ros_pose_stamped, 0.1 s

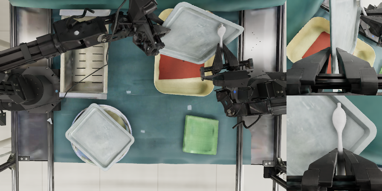R 152 -241 253, 98 15 -9, 17 -97 20, 6. L 190 -61 297, 21 -81 -54, -87 -41 27, 7. Camera 3 -3 859, -2 1 -100, 2 -100 -1
right_pose: {position: {x: 0.1519, y: -0.2414, z: 0.2530}, orientation: {x: 0.726, y: 0.129, z: 0.675, w: 0.015}}
right_gripper: {position: 0.0065}
left_pose: {position: {x: 0.1901, y: -0.0607, z: 0.2966}, orientation: {x: 0.773, y: -0.417, z: 0.325, w: 0.349}}
left_gripper: {position: 0.0067}

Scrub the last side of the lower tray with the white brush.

right_pose: {position: {x: 0.1455, y: -0.2655, z: 0.2317}, orientation: {x: 0.742, y: 0.056, z: 0.667, w: 0.016}}
right_gripper: {position: 0.0000}
left_pose: {position: {x: 0.1900, y: -0.0602, z: 0.2970}, orientation: {x: 0.773, y: -0.418, z: 0.325, w: 0.349}}
left_gripper: {position: 0.0000}
